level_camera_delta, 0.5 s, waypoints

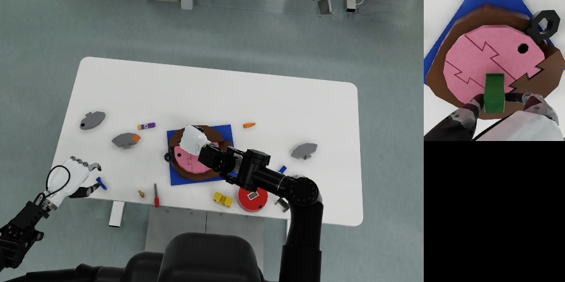R -32 1138 392, 13 98 16, -78 0 62, 23, tips 12 128 187, 15 172 205, -4 127 155, -24 136 149, -45 144 144. L -332 1043 260, 66 72 20, 9 -34 94, 35, tips 10 104 201, 8 173 215, 23 124 157, 41 135 149, 59 146 140. Camera 1223, 2 94 34, 100 -2 0

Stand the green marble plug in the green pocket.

R500513500500500500477t500500500i500500500 L500500500500500500505t500501500i500500500
